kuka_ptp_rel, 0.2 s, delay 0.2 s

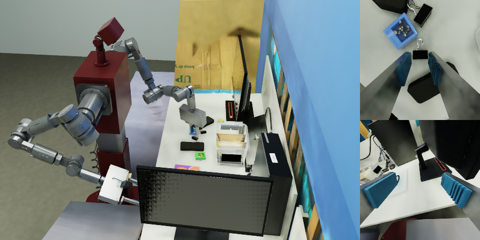R joints 32 -100 84 123 -24 3 -148, 227 -385 163, 93 0 -36, -12 -94 -32, 74. L joints -114 -99 137 -90 -2 115 -107, 407 229 52, 9 15 -98, 86 -50 1, 29. Camera 503 -1498 1314, -9 82 -56, 99 10 0

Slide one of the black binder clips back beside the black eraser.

L: PTP_REL {A1 -0.32, A2 -0.27, A3 -0.38, A4 1.64, A5 -0.41, A6 -0.93, A7 0.15}
L: GRIP(46.3)
